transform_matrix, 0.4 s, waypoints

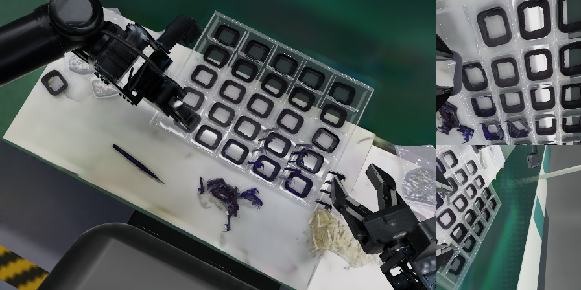R 337 -166 190, 63 69 -36, 71 -70 -11, 60. L 323 159 90, -6 -45 -89, -20 -87 46, 34. Camera 170 7 859, 17 9 -98, 45 -90 0
right matrix: 0.322 0.709 0.627 0.337 0.187 -0.697 0.692 -0.166 0.928 -0.106 -0.357 0.190; gripper: 0.060
left matrix: 0.979 -0.196 -0.058 0.323 -0.201 -0.868 -0.454 0.159 0.039 0.456 -0.889 0.090; gripper: 0.034

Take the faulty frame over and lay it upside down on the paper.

right matrix: 0.255 0.819 0.513 0.333 0.180 -0.562 0.807 -0.124 0.950 -0.113 -0.291 0.174
left matrix: 0.986 -0.156 -0.060 0.325 -0.161 -0.785 -0.598 0.141 0.046 0.600 -0.799 0.107; gripper: 0.041
